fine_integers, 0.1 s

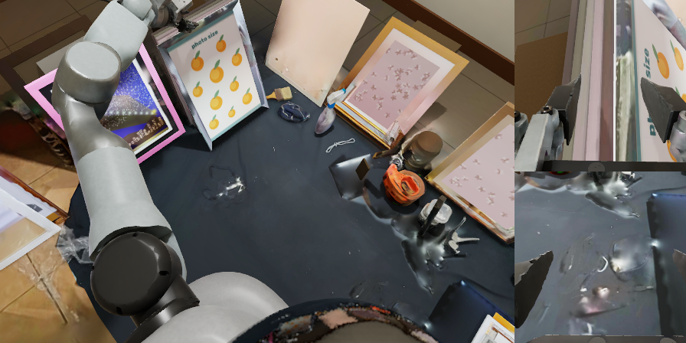R 303 -212 265, 81 11 -58, 15 -99 2, 92. L 520 900 479, 70 31 -65, 3 -91 -41, 50. Camera 79 64 1224, 28 32 -90, 75 -66 0
30263,-21214,26495,-27334,-2118,-14204,9220,52042,89990,47878,-25328,1824,-10366,4953

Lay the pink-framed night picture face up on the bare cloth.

30263,-21214,26495,-27334,-2118,-14204,9220,50305,90035,48488,-25249,1868,-10337,5042
